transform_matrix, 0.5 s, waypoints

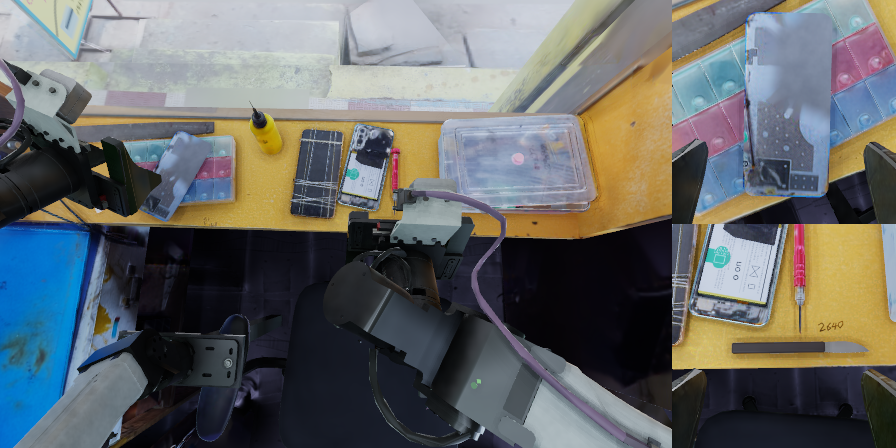R 207 -89 110, 85 1 -52, -1 -100 -3, 86. L 284 299 131, 70 -28 -66, -37 -93 0, 86. Camera 115 -21 570, 21 3 -98, 4 -100 -3
right matrix: 0.524 -0.009 0.852 0.207 -0.026 -1.000 0.006 -0.089 0.851 -0.025 -0.524 0.110; gripper: 0.086
left matrix: 0.609 -0.372 0.701 0.284 -0.241 -0.928 -0.283 0.299 0.755 0.003 -0.655 0.131; gripper: 0.086

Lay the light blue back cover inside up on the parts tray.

done
